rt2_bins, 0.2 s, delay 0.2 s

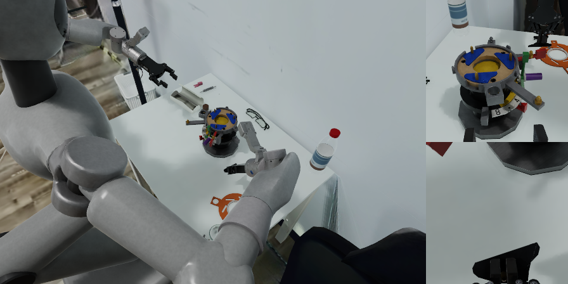R 388 -218 109, 0 62 -78, 93 -28 -22, 5. L 397 169 247, 28 -91 -31, -96 -29 0, 50. Camera 21 -565 878, 39 49 -78, 78 -63 0

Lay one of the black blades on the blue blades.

0 143 149 154 128 122 141 255 128 128 128 128 128 128 73
